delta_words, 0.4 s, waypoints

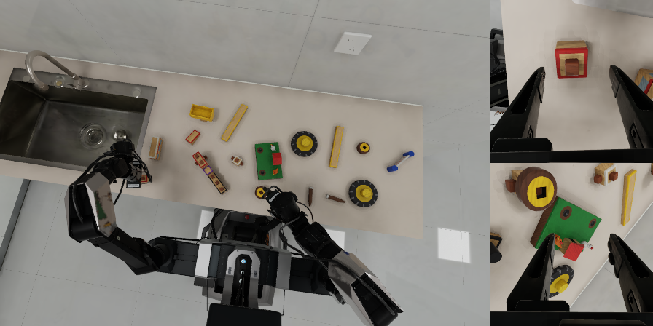R 83 798 38, -39 77 51, -52 -64 57, 47. L -436 887 111, -18 98 1, -4 -2 100, 54. Camera 950, -1 98 19, 100 1 0

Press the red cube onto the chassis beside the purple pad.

R right 0 tipaway 0 open 1 L left 2 down 42 near 4 tipaway 0 open 1
